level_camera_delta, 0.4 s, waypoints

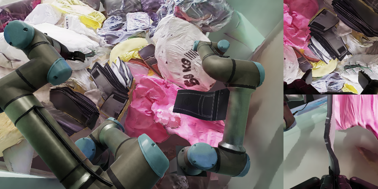R 594 934 546, 24 19 -95, 36 89 27, 3. L -328 565 499, 4 88 47, -100 3 2, 88. Camera 1144, -1 88 48, 100 1 0

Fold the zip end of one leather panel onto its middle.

R464404478518512480497
